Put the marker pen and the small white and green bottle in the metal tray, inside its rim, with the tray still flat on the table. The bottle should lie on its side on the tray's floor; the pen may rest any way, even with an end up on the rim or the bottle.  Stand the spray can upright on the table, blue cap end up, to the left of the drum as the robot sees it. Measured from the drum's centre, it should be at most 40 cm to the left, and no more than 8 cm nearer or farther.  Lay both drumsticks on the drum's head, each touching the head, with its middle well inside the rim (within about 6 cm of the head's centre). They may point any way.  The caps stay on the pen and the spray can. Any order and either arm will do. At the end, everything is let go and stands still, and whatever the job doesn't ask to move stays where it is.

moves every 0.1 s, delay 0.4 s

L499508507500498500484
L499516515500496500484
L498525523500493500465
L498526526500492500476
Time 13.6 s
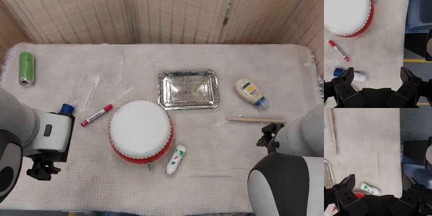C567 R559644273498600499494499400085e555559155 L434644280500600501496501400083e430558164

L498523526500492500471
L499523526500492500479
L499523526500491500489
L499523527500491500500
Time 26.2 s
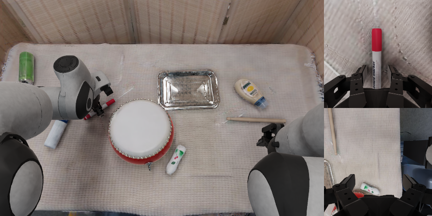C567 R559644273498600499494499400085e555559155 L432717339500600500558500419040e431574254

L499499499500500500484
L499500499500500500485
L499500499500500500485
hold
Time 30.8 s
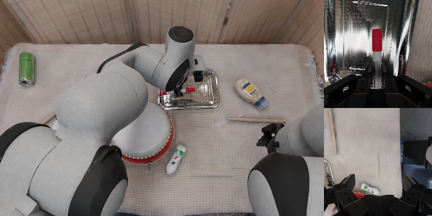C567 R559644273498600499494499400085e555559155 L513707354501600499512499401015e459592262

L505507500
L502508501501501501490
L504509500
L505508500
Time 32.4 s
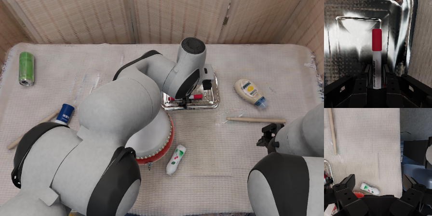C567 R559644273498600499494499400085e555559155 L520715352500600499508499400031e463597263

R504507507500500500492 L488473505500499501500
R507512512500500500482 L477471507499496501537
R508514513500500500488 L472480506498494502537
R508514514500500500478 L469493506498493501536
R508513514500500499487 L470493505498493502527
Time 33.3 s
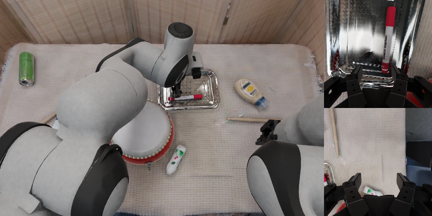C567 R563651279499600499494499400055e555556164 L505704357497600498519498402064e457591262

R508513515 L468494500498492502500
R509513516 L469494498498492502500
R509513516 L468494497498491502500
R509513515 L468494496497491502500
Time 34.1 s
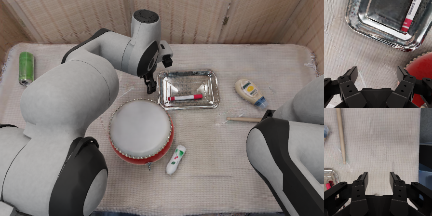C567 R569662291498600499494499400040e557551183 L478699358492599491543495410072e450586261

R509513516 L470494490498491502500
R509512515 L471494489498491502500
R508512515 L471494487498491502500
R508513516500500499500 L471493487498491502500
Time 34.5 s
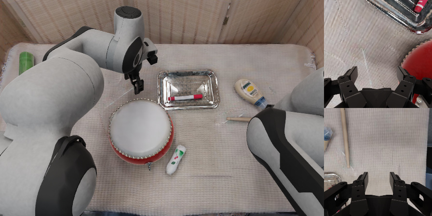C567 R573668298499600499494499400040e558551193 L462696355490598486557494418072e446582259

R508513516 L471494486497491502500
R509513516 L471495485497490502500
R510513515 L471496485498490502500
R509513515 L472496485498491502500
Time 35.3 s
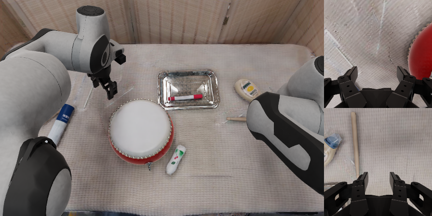C567 R580678309500600499494499400040e560553210 L438693346488597477577495436072e440575254

R507515514 L473501484498491502500
R507515514501499500500 L472502484498491502500
R508515514 L472502483498492502500
R507515514 L473503483499492502500
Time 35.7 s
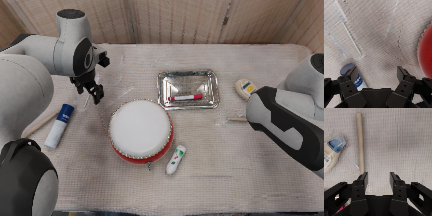C567 R583684315500600499494499400040e561556220 L424692338488595472586496449072e436572252

R507516513 L473504483499493502500
R506516513 L473506484499493502500
R504510508 L485504490499496501500
R504509507 L488504492499497500500
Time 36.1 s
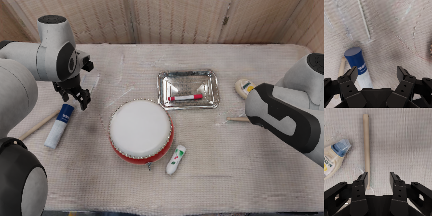C567 R586690320500600500495500400040e562559226 L413693332488594468591497459072e434571251

R503509507 L488504491499496501500
R504512507 L483506489499495501500
R502508505 L489504494
R501504504 L495504497
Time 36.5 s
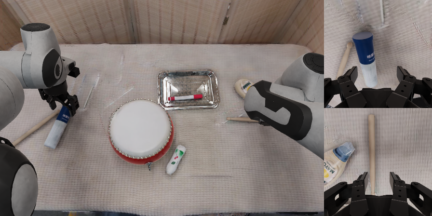C567 R587694324500600500495500400040e563562232 L405695328489593466594499465072e431571250

R500504503 L496505496500499500500
R501507503 L493507495
R501507503 L493506496500499500500
R501505503 L495504497500499500500
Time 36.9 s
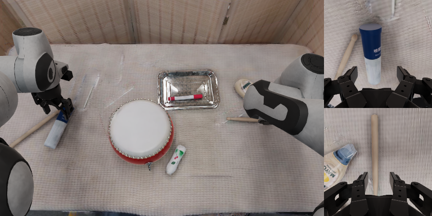C567 R589697326500600500495500400040e564564235 L400697325490593465595499470072e430571250

R501505502 L496504497
R501506502 L495505496500499501500
R501505502 L496505497
R500502502 L498502499
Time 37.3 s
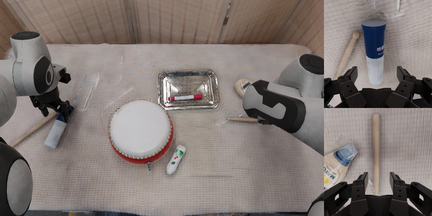C567 R589700326500600500495500400040e564565237 L397699323490593464596500471072e429571250

hold
hold
hold
hold
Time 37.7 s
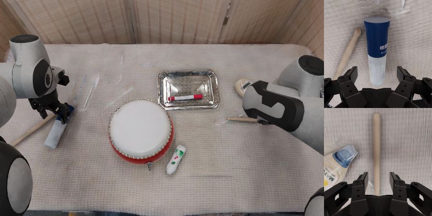C567 R589701327500600500495500400040e565566238 L396700322489593464596500472072e429571251

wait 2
R501510501 L499509497
R501519502 L499518495
R501524502 L499524495
R501519502 L499521497
R501512502 L500514498
R501507502 L500508498
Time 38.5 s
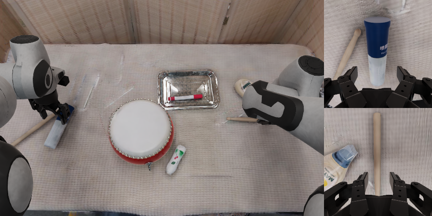C567 R589705327500600500495500400040e565567240 L396703321489593464596500472072e429572251

R500507501 L501508499
R499506500 L501508500
R500507500 L501509499
R500508501 L500509499
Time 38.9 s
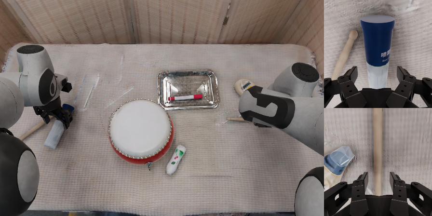C567 R590711327500600500495500400040e566571244 L395710319489593464596501472072e429575254

R500505501 L500505499
R500504501 L501506499
R500504500 L501506499
R500504500 L501506500
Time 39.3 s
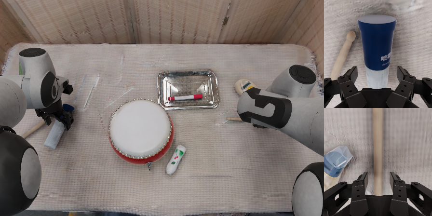C567 R590714327500600500495500400040e566572246 L395713319489593464596501472072e429576255

R500502501 L501503500
R500500501500500500460 L501501501500499499460
R500500500500500500460 L501502501500500499460
R500501499500500500464 L501502500500500499460
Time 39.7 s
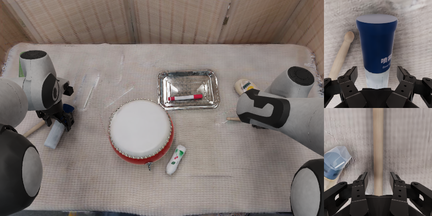C567 R590716327500600500495500400040e566573247 L395714319489593464596501472072e429576256

R500500500500500500473 L501502500500500499460
R500500500500500500483 L501501500500499499460
R500500500500500500484 L501501500500500499460
R500500500500500500484 L501501500500500500460
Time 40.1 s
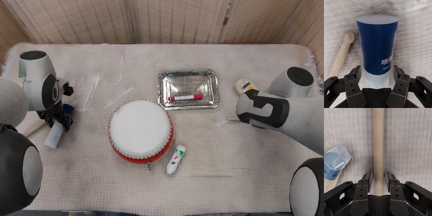C567 R590716328500600500495500400017e566573247 L395714319489593464596500472048e429576256

L501501500500500500460
hold
R498488499 L501493501
R497475499 L502485501
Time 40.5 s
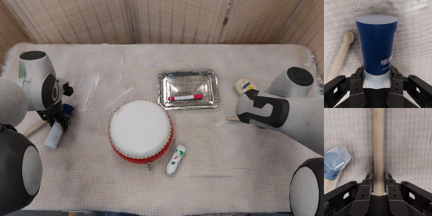C567 R590716328500600500495500400017e566573246 L395714319490593464596500472041e429576256

R489466497500497500490 L503481501503500499490
R483467494500495499490 L503481500505501497490
R481475494500495499490 L503487498505502497490
R479478494500495500490 L505489500508502495490
R477479493499495500490 L507487503511502494490
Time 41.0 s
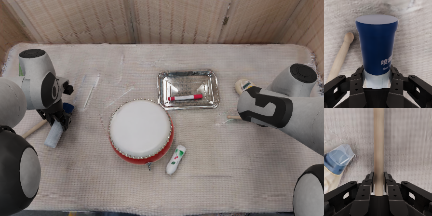C567 R588707328499600500497500400017e565570243 L396710320490593466596500472041e428574254

R472482492499494499490 L509486501512502493490
R470484492500494499490 L507487499512503494490
R470486492500495499490 L509490502512503494490
R472487491500495500490 L510490501512503493490
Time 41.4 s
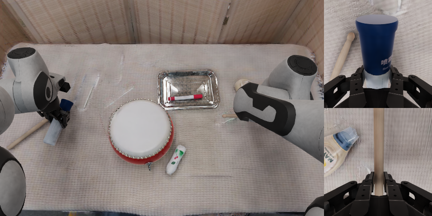C567 R579698326499600500505500400017e562564235 L399705321496597477595497469041e427569247

R471487492500494499490 L509490501512503493490
R470488493500494499490 L509489501512503493490
R470489492500494499490 L510490500512503493490
R470489492500494500490 L510490501513503493490
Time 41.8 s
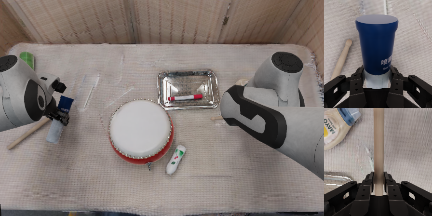C567 R564691323499600500516500401017e558560228 L403700322506600497593494464041e426562238

R471489492500494500490 L508490500513503494490
R471489492500494500490 L507490499512503493490
R470490492500493499490 L507488499512503493490
R470490492500493499490 L506487499513503493490
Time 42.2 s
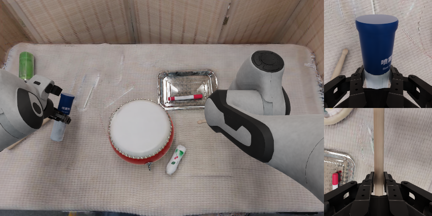C567 R552687320500600500524500403017e555557224 L406697323514598512591492459041e425559232

R470490493500494499490 L505488496513503494490
R470490493500494500490 L504489496512503494490
R470491493500494500490 L502488495512503493490
R469492493500494500490 L501487494513503493490
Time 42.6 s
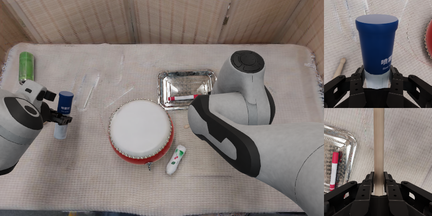C567 R539683317500600500534500406017e553556220 L408692322524593528588491454041e424557227

R469492493500494499490 L498489492513503493490
R469492492500494499490 L498491491512503493490
R469492493500494499490 L496494491513503493490
R470493493500494500490 L494495491513503494490
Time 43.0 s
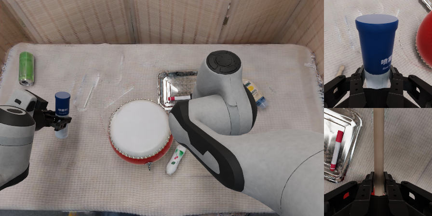C567 R525680315499600500543500410017e551555217 L409688320534584542585491449041e424555222

R470495494500494500490 L494498490513503493490
R469496493500495500490 L493499491513503493490
R468497493500495499490 L492504492513503493490
R468498494500495499490 L494508493512503494490
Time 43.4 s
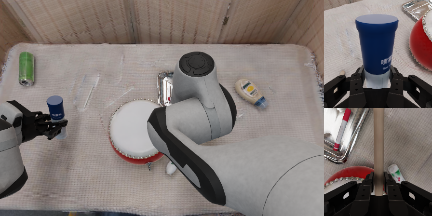C567 R512677312500600500552500415017e548555216 L408686316544572554582493444041e422555219

R469500495500495499490 L495509496513503494490
R471501495500495500490 L495509497512503494490
R483501497 L496506498508502496490
R486504498500498499490 L497506500506501497490
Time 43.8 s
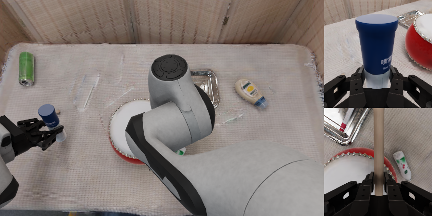C567 R498676308500600500559500420017e546555216 L405688312553557563579495439041e417556221

R487506499501498499490 L500504501506501497490
R482507497500497499490 L498507500506501497490
R487504498 L496507499505501498490
R494505500 L498503501503501499490
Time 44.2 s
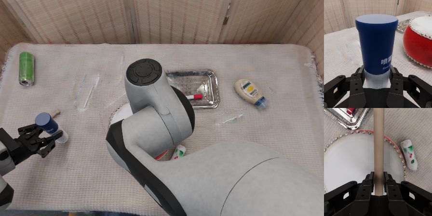C567 R489676307499600500564500423017e543556218 L404691311558545568577498436041e410560228

R497507501 L500503501
R497508500 L499504501
R497507500 L499503501
R498506500 L499504501
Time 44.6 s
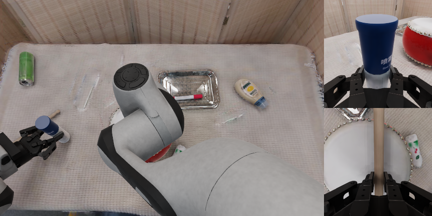C567 R483679306500600499566500425017e541558221 L403694311560539570576499435041e406563231

R497506500501499500490 L499503501
R498504501 L499502501
R499502501
R501501501 L499499501
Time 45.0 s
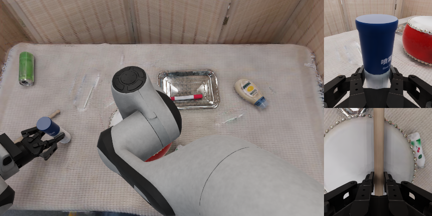C567 R482682305500600499566499425017e541559222 L403697311560539569576499435041e405564233

hold
hold
hold
hold
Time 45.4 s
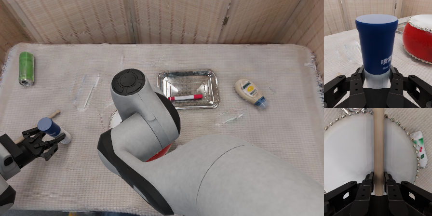C567 R481683305499600499566500425017e540559223 L403697311560539570576499435041e404565234

hold
hold
hold
R500500500500500500518 L500500500500500500531
R500499500500500500518 L500499500500500500531
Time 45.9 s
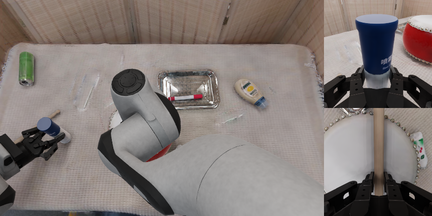C567 R481683305500600500566500425017e540559223 L403697311560538570576499435041e404565234

R500499500500500500518 L500499500500500500531
R500499500500500500509 L500500500500500500523
R501487499 L494492493500500500513
R502475498 L488484486
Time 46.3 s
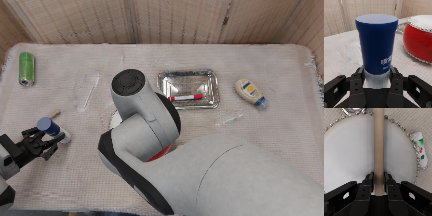C567 R481683305500600500566500425025e540559223 L403697311560538570576499435050e404565234

R509471491501498502506 L483481479496500504488
R515477485503496504506 L481484478491501508489
R521494480504495505512 L482491483487502511472
R521502480504495506507 L481494486486502512479
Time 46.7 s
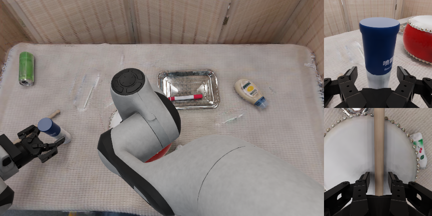C567 R482677305500600501567501426034e542557218 L399693308560539570576500435070e407562229

R519508482503495506506 L480500490486502513482
R519508484504494506500 L479500494486502513492
R518509484504494506500 L480499503486502513500
R518511482504494506500 L480498509486502513500
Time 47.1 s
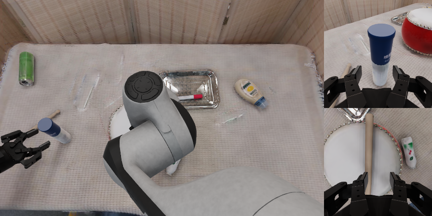C567 R489673299494600505571508430046e546553208 L392690302554557562575500434048e411557221

R517514483504494506500 L483499512486502512500
R516514485505495506500 L484500513486501513500
R515516486504495506500 L484502514486501513500
R514517487504494506500 L485503516486501513500
